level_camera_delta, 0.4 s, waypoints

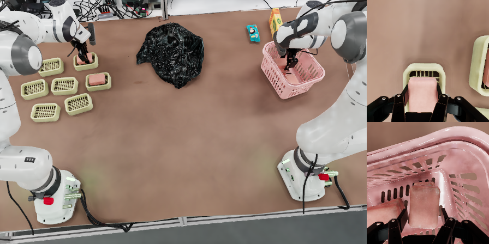R 490 1037 844, 0 100 0, -12 0 99, 68. L -547 1075 933, 0 100 1, 20 1 -98, 54. Camera 1116, -2 90 45, 100 2 0

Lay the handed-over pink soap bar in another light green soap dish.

R500501500500500500499 L500499497499501501460
